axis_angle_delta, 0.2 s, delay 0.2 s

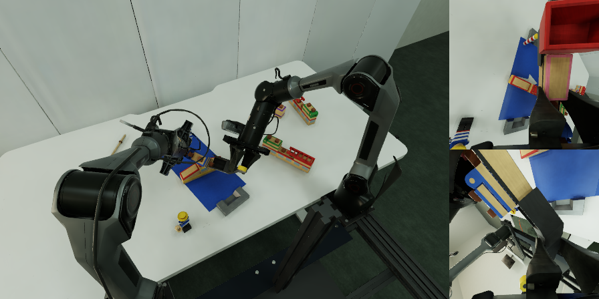R 200 -44 163, -36 62 -69, -19 -78 -60, 34. L 344 72 160, 47 -32 -82, 43 -73 53, 31. Camera -179 207 804, 55 -30 -78, -48 -88 0

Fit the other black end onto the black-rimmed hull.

right position: 0.1 0.5 -0.7; rotation: -0.91 0.30 0.29 1.7; gripper: 0.0
left gripper: 0.0
